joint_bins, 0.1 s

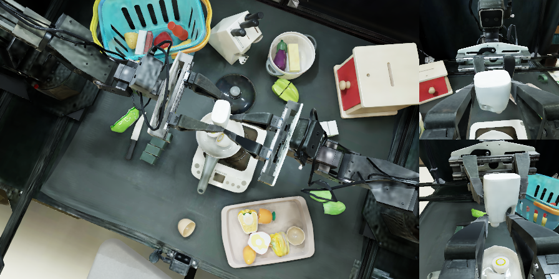R joints -1 -3 46 1 -39 -1, -2 10 226, 0 100 -9, 100 0 0, 20. L joints -1 -11 54 -4 -44 4, 3 31 251, 3 -100 1, -100 -3 -1, 39. Camera -108 14 706, 14 5 -99, 37 -93 1

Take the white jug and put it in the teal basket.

128 128 128 128 129 128 0 128 128 128 128 127 126 0
